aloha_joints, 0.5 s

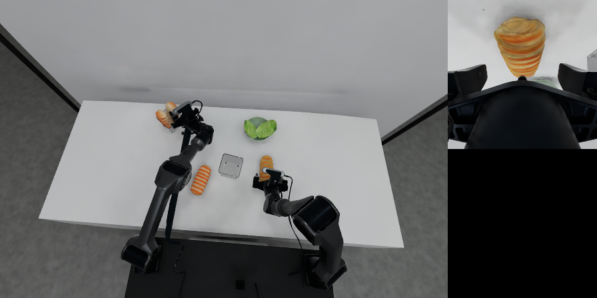R joints 36 122 -38 51 -37 -11, 344 -146 64, 70 -3 -71, 4 100 0, 95. L joints -19 158 -121 -92 -64 69, 612 298 136, 63 73 -28, -73 68 12, 50. Camera 51 44 1047, 39 2 -92, 7 -100 1
[-0.336, 2.753, -2.107, -1.611, -1.112, 1.211, 0.50, 0.620, 2.121, -0.658, 0.897, -0.644, -0.199, 0.96]

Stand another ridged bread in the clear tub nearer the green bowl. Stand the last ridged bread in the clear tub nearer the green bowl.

[-0.415, 2.438, -1.522, -1.462, -1.024, 0.952, 0.90, 0.620, 2.121, -0.657, 0.897, -0.644, -0.199, 0.96]
